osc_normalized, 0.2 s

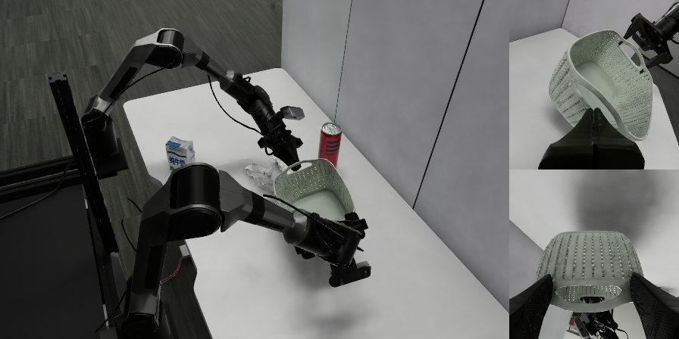R 392 -267 145, 32 63 -71, -94 14 -30, 79. L 424 -33 136, 12 -94 -32, -85 -26 46, 0. Camera 20 -824 912, 26 70 -67, 93 -36 0

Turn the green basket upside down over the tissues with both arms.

[0.014, 0.066, 0.062, 0.024, -0.204, 0.094, -0.59, 0.010, 0.070, 0.034, 0.000, 0.003, 0.013, 1.00]
